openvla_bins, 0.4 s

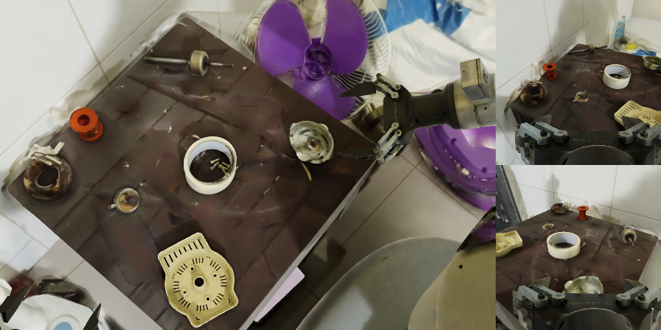R 147 -65 936, -86 12 49, 8 -93 36, 103. L -250 177 787, 20 -53 82, 97 23 -9, 103. Camera 951, 0 -37 -93

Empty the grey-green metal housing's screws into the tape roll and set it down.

143 121 107 128 128 128 255 128 128 128 128 128 128 255
